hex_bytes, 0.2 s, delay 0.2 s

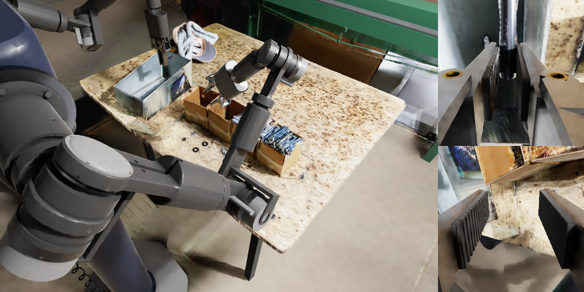R -28 553 753, -40 74 54, 45 67 -59, 38. L -225 585 1035, 2 100 -1, 79 -2 -61, 12. Camera 766, 0 72 69, 100 0 0

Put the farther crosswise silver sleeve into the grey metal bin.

80080080080080080077B81C7FBADF7F18047F8E33
